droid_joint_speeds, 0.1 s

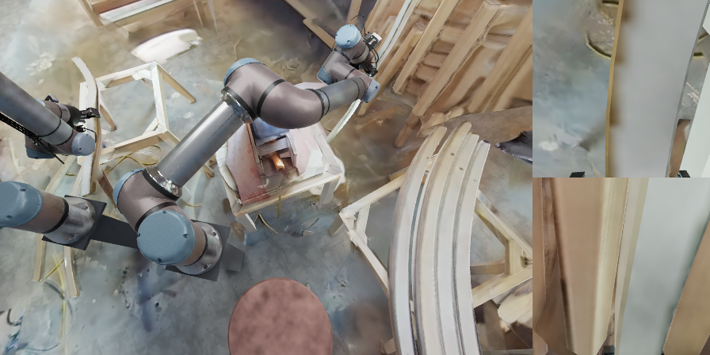R joints 56 -10 38 -153 -100 -168, 871 -709 398, 36 -44 -82, -75 -66 2, 26. L joints 94 -53 147 -214 -78 -21, 434 447 448, 49 25 -84, -48 87 -2, 63. Camera -30 -523 1264, 36 17 -92, 21 -97 -10

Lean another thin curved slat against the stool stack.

[0.00, 0.03, -0.04, 0.01, 0.00, 0.00, 1.00, 0.00, 0.04, -0.03, -0.02, 0.00, 0.00, 0.38]
